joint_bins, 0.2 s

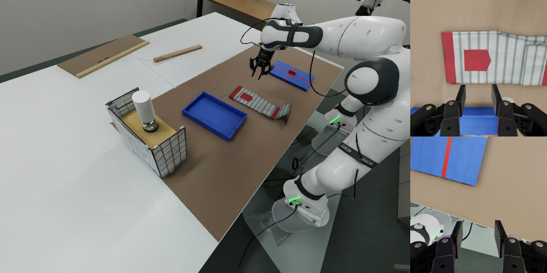R joints -17 -35 -10 -125 -6 90 -45, 311 -571 327, 0 0 -100, 34 -94 0, 40. L joints -21 12 -9 -98 2 111 54, 558 103 180, 1 -2 -100, -99 -13 -1, 39. Camera 264 981 717, 32 -49 -81, -74 -66 11

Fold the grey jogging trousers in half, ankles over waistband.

128 128 128 128 128 128 128 117 129 141 130 136 128 132 129 133
